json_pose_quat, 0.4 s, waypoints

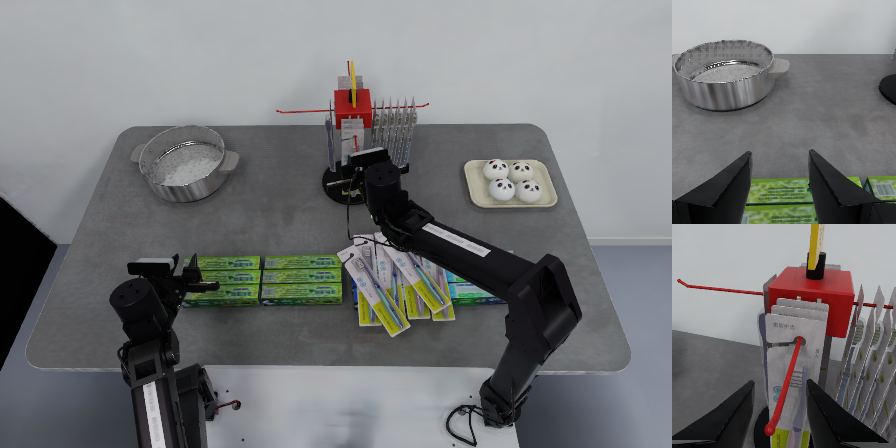R 455 -16 271, 94 28 -20, 29 -96 0, 30. L 236 329 208, 94 0 -35, 1 -100 0, 33. Camera -153 3 918, 56 3 -83, 2 -100 -2
{"right": {"position": [0.455, -0.016, 0.271], "rotation": [0.092, -0.766, -0.114, -0.626], "gripper": 0.030}, "left": {"position": [0.236, 0.329, 0.208], "rotation": [0.000, -0.820, -0.003, -0.572], "gripper": 0.033}}

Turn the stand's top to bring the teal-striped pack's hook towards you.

{"right": {"position": [0.457, -0.021, 0.270], "rotation": [0.096, -0.767, -0.125, -0.621], "gripper": 0.022}, "left": {"position": [0.237, 0.329, 0.207], "gripper": 0.034}}
